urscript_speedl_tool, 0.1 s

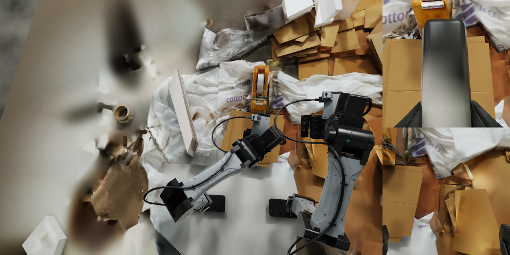R 238 790 244, 3 89 46, 100 0 -7, 98. L 52 920 261, 14 79 59, 98 -1 -22, 40. Camera 1122, -22 93 30, 97 23 0

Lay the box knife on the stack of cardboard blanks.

speedl(in_tool([0.000, 0.000, 0.000, 0.00, 0.00, 0.00]), a=5) # right
rq_move(0) # right
speedl(in_tool([-0.039, 0.068, 0.114, 0.00, 0.02, -0.03]), a=5) # left
rq_move(255) # left
